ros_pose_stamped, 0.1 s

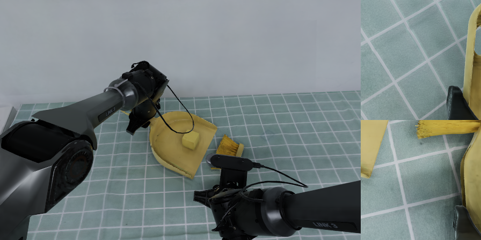R 291 -53 13, 52 -10 -85, -18 -98 0, 23. L 511 158 50, 37 21 -91, 85 -48 24, 27. Camera 17 34 582, 67 3 -74, 0 -100 -4
right_pose: {position: {x: 0.2907, y: -0.0533, z: 0.0126}, orientation: {x: 0.957, y: -0.089, z: 0.274, w: 0.027}}
right_gripper: {position: 0.0227}
left_pose: {position: {x: 0.5107, y: 0.1581, z: 0.0500}, orientation: {x: 0.832, y: 0.511, z: 0.218, w: 0.008}}
left_gripper: {position: 0.0267}

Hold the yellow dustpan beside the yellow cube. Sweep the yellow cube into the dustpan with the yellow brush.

right_pose: {position: {x: 0.2908, y: -0.0532, z: 0.0126}, orientation: {x: 0.957, y: -0.089, z: 0.274, w: 0.026}}
right_gripper: {position: 0.0000}
left_pose: {position: {x: 0.5110, y: 0.1604, z: 0.0480}, orientation: {x: 0.829, y: 0.516, z: 0.217, w: 0.011}}
left_gripper: {position: 0.0000}
